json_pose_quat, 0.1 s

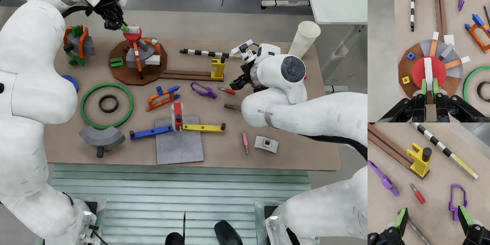R 485 -217 133, 52 19 -83, 60 -78 20, 82. L 640 225 201, -2 -50 -86, -100 4 0, 13. Camera -150 0 1036, 44 0 -90, 2 -100 1
{"right": {"position": [0.485, -0.217, 0.133], "rotation": [0.003, 0.897, 0.334, 0.290], "gripper": 0.082}, "left": {"position": [0.640, 0.225, 0.201], "rotation": [0.186, 0.669, -0.696, 0.182], "gripper": 0.013}}

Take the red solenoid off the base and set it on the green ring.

{"left": {"position": [0.636, 0.225, 0.201], "rotation": [0.169, 0.733, -0.629, 0.199], "gripper": 0.000}}
